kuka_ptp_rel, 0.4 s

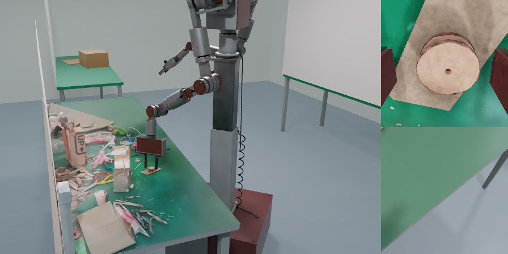R joints 109 -76 -87 -79 18 52 -9, 611 -422 346, 74 1 -68, 2 -100 1, 84. L joints -78 -89 103 -71 10 62 70, 270 458 29, -1 12 -99, -100 -3 0, 55. Torso joints 392. Base. Camera -546 1963 871, 34 -87 -34, -93 -37 0

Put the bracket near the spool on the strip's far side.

L: PTP_REL {A1 2.27, A2 0.00, A3 0.00, A4 -8.38, A5 0.02, A6 5.99, A7 0.81}
L: GRIP(58.4)
